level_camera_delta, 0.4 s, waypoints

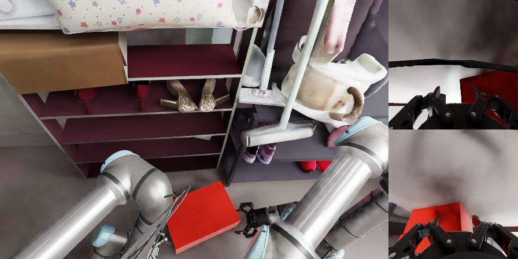R 240 1078 278, -83 56 -2, 2 0 -100, 87. L -55 1077 140, 78 61 -12, 15 1 99, 87. Camera 1121, 4 80 60, 100 -5 0

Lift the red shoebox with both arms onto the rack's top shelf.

R495500498500501501500 L505501502501501500500
